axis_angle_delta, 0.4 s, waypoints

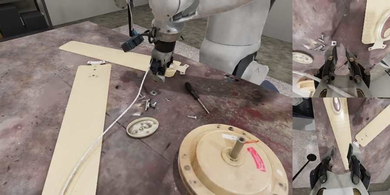R 349 -253 201, 7 41 -91, 97 16 15, 41. L 443 15 52, -3 -16 -99, -97 -24 7, 25. Camera 806 355 384, -51 -57 -65, -74 67 0

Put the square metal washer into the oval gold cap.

right rotation: 0.29 0.80 -0.52 0.2; gripper: 4.2
left position: 1.9 0.0 -1.4; rotation: 0.31 -0.26 -0.92 10.6; gripper: 2.6
